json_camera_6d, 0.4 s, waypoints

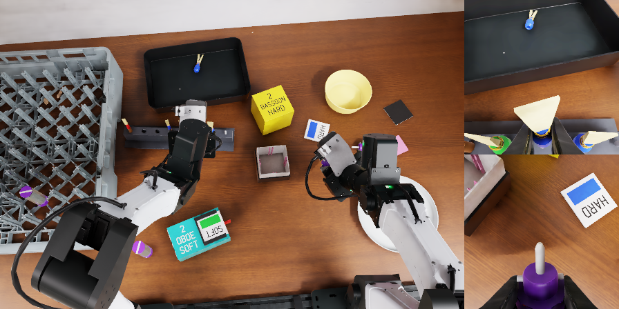R 224 28 884, -26 -20 94, 76 -64 7, 29. L -84 -71 909, 4 -58 81, 100 3 -2, 13. Camera 915, -1 -36 -93
{"right": {"position": [0.224, 0.028, 0.884], "rotation": [-0.592, -0.738, -0.324, 0.761, -0.644, 0.075], "gripper": 0.029}, "left": {"position": [-0.084, -0.071, 0.909], "rotation": [0.016, -0.814, -0.580, 0.999, 0.034, -0.020], "gripper": 0.013}}

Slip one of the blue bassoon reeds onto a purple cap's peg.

{"right": {"position": [0.167, 0.003, 0.881], "rotation": [-0.502, -0.679, -0.536, 0.717, -0.673, 0.181], "gripper": 0.000}, "left": {"position": [-0.071, -0.093, 0.837], "rotation": [0.021, -0.773, -0.634, 0.993, 0.092, -0.080], "gripper": 0.000}}
